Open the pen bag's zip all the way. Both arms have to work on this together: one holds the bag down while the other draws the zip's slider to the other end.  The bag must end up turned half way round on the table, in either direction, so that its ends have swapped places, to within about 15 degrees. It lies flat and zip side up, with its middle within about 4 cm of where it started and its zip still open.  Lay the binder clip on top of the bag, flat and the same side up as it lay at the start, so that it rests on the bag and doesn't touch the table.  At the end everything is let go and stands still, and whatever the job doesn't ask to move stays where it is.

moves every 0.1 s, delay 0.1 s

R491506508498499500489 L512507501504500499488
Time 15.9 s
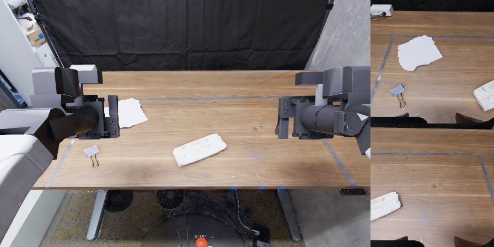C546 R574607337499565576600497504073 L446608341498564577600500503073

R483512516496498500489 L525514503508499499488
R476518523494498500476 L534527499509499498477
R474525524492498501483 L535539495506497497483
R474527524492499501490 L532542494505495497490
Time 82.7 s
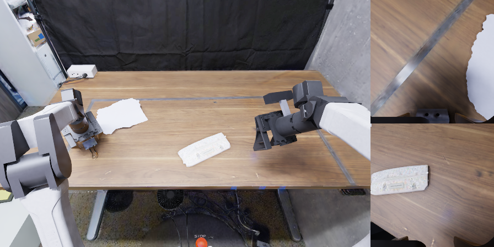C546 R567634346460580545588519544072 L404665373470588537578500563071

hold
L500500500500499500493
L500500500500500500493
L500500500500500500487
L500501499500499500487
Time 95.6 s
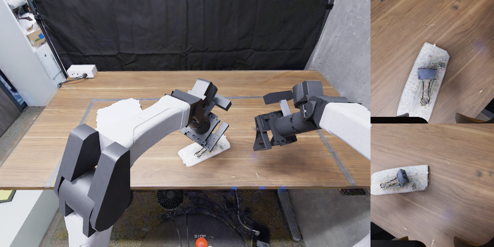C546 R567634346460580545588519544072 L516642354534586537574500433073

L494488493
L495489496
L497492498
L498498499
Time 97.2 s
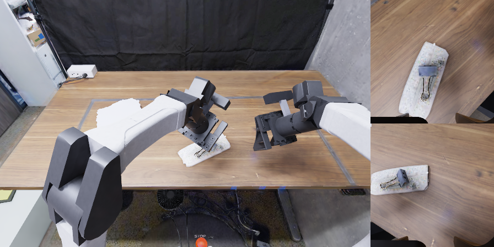C546 R567634346460580545588519544072 L515639352534586539574501433073

hold
hold
hold
hold
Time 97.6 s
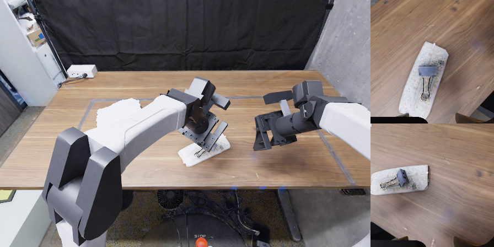C546 R567634346460580545588519544072 L515639352534586539574501433073

done
